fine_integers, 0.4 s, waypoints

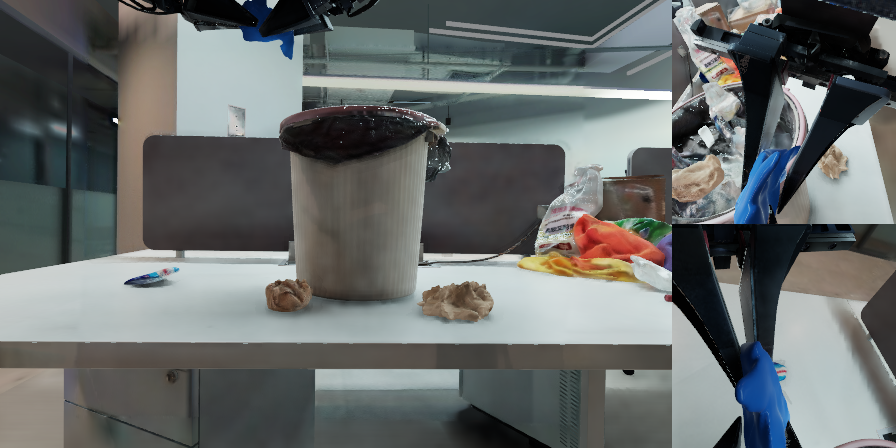R 406 79 351, 31 86 -41, 93 -19 30, 19. L 403 111 362, 23 -92 -32, -97 -17 -19, 5. Camera -47 -18 112, 100 3 -1, 3 -100 2
40648,7942,35057,-16318,-16242,-13506,1910,40269,11092,36162,15483,-14801,12994,492

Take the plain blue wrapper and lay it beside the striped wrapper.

40693,7906,34899,-16365,-16241,-13477,3998,40130,11025,36254,15381,-14768,12968,0
